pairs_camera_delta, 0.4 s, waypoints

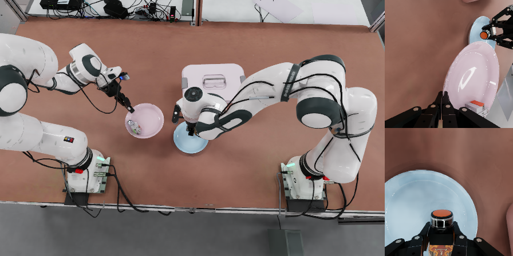R 0 8 1170, -3 39 92, 15 -91 39, 38. L -300 -88 1100, 48 67 56, 61 19 -77, 4. Camera 1118, 2 -40 -92

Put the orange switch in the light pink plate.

R: position x=+22 y=-11 z=-65 rotation rx=-0.6 ry=+0.6 rz=-0.2 grip=-38 | L: position x=+43 y=+15 z=+12 rotation rx=-0.6 ry=-1.0 rz=-3.6 grip=-3
